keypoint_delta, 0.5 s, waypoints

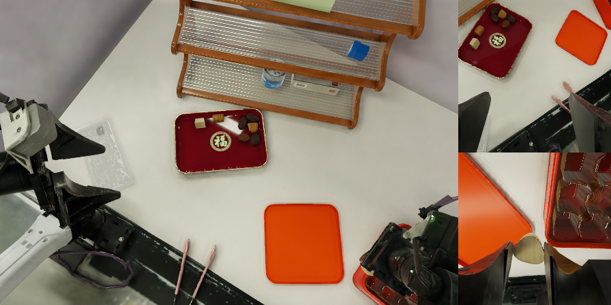R 300 647 -56, 16 97 20, 80 -1 -60, 33. L -193 442 96, 84 44 33, 46 -24 -86, 86. Camera 761, 0 96 27, 100 0 0

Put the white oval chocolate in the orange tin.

R523497475497502490485503496
